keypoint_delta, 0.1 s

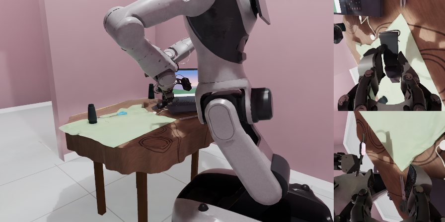R -40 255 1375, -22 71 -67, -7 67 74, 54. L 15 285 1197, 9 69 72, 26 68 -69, 20. Camera 424, 0 27 96, 100 -1 0

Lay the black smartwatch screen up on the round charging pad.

R504513501490466486500488476 L485505494505465534518488503
